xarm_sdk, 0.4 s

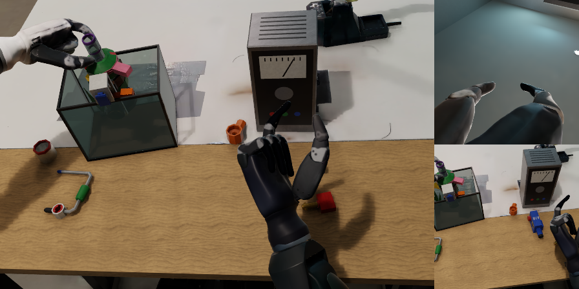R 430 -155 261, 77 -38 52, 45 89 -1, 36, tips -19 73 181, -21 133 190, -26 87 129, -44 91 126, -64 96 121. L 587 224 227, 4 -87 -48, 99 -2 12, 23, tips 10 97 157, 9 152 162, 19 114 109, 37 109 105, 54 114 103. Camera 12 -189 710, 60 23 -76, 19 -97 -14
right.set_servo_cartesian([429.8, -155.3, 260.7, -1.0, 58.8, -27.5])
right.set_gripper_position(366)
right.move_thumb(-18.7, 73.0, 181.0)
right.move_index(-20.6, 132.8, 190.0)
right.move_middle(-26.3, 87.1, 128.5)
right.move_ring(-43.8, 90.8, 126.4)
right.move_little(-64.5, 96.0, 121.0)
left.set_servo_cartesian([586.9, 224.1, 226.7, 165.8, 60.0, 76.4])
left.set_gripper_position(243)
left.move_thumb(10.4, 97.3, 157.4)
left.move_index(9.4, 151.6, 162.2)
left.move_middle(19.4, 114.2, 109.3)
left.move_ring(36.5, 109.3, 105.4)
left.move_little(54.0, 113.6, 103.0)

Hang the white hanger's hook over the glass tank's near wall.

right.set_servo_cartesian([429.9, -155.4, 260.4, -1.0, 58.8, -27.5])
right.set_gripper_position(407)
right.move_index(-20.6, 132.6, 190.0)
left.set_servo_cartesian([588.6, 223.6, 216.5, 167.0, 60.6, 76.8])
left.set_gripper_position(0)
left.move_thumb(10.3, 97.0, 157.5)
left.move_index(9.4, 151.5, 162.2)
left.move_ring(36.5, 109.4, 105.2)
